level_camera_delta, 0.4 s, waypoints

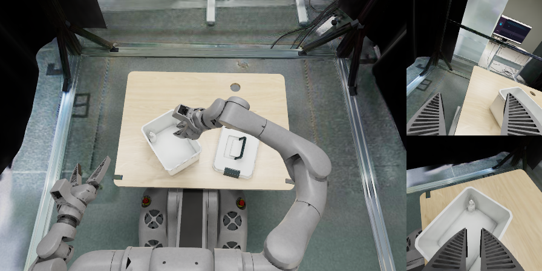R -92 1104 472, -48 86 20, 34 -2 94, 26. L -397 1067 325, 6 43 90, 93 -36 11, 119. Camera 1308, 1 93 38, 100 -1 0

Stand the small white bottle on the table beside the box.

R428525525495494492502 L500500500
